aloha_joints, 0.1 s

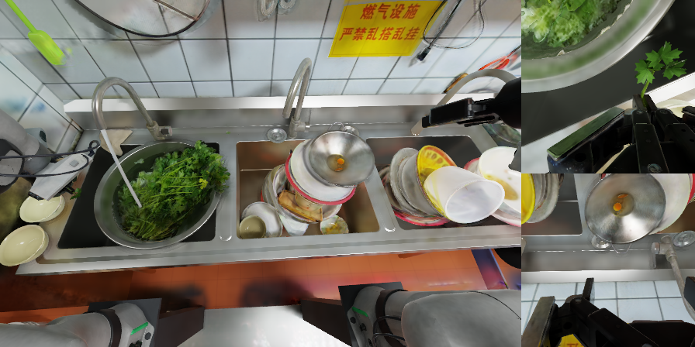R joints -1 -64 -8 -159 -4 127 -5, 353 -404 634, 51 2 -86, -1 100 1, 88. L joints -8 -6 34 -153 28 152 -63, 383 558 333, 1 18 -98, -91 42 7, 5. Camera 74 -3 937, 50 -6 -87, -6 -100 3
[-0.136, -0.099, 0.594, -2.679, 0.487, 2.656, -1.098, 0.06, -0.015, -1.115, -0.131, -2.774, -0.065, 2.208, -0.081, 1.00]

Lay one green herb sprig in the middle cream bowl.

[-0.132, -0.087, 0.611, -2.668, 0.478, 2.662, -1.063, 0.06, -0.015, -1.115, -0.131, -2.774, -0.065, 2.208, -0.081, 1.00]
